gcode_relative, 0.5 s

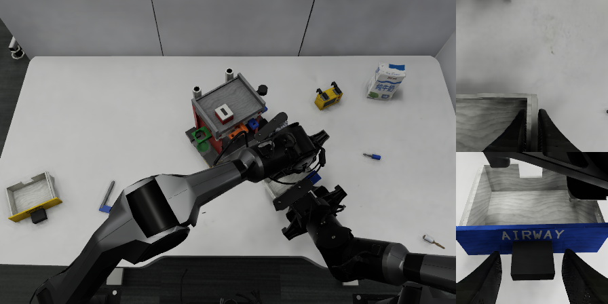R 228 -142 101, 65 8 -75, 54 -75 39, 48. L 321 -143 100, 31 -25 -92, 54 -75 38, 7. Camera -14 16 840, 43 1 -90, 2 -100 0

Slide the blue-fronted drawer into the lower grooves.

T1 G91 G1 X0.0 Y0.0 Z0.0 A0.1 B0.0 C-0.1 S0.0
T2 G91 G1 X0.0 Y0.0 Z0.0 A0.0 B0.0 C0.0 S0.0
